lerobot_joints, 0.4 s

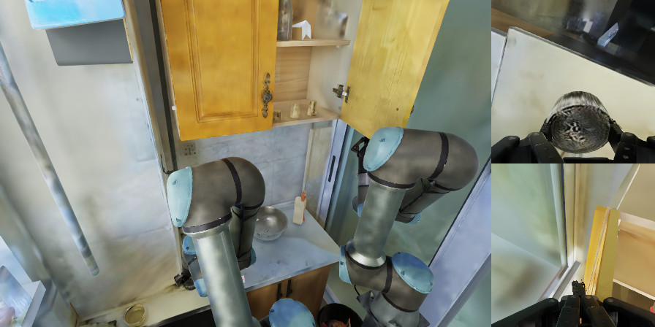R joints 50 -89 145 -284 -84 8, 360 -298 726, 60 -35 73, 50 87 0, 0. L joints 99 -61 141 -187 -87 -10, 420 431 131, 29 11 -95, -36 93 0, 65. Camera -269 436 1055, 82 -31 -49, -35 -94 0
{"right_j1.pos": 50.0, "right_j2.pos": -88.6, "right_j3.pos": 145.4, "right_j4.pos": -284.2, "right_j5.pos": -83.7, "right_j6.pos": 8.0, "right_grip.pos": 0, "left_j1.pos": 99.4, "left_j2.pos": -61.4, "left_j3.pos": 140.6, "left_j4.pos": -187.4, "left_j5.pos": -87.2, "left_j6.pos": -10.2, "left_grip.pos": 74}

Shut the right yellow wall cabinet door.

{"right_j1.pos": 58.8, "right_j2.pos": -87.5, "right_j3.pos": 144.2, "right_j4.pos": -283.9, "right_j5.pos": -89.6, "right_j6.pos": 1.6, "right_grip.pos": 0, "left_j1.pos": 103.1, "left_j2.pos": -60.6, "left_j3.pos": 139.7, "left_j4.pos": -187.6, "left_j5.pos": -87.8, "left_j6.pos": -7.6, "left_grip.pos": 28}
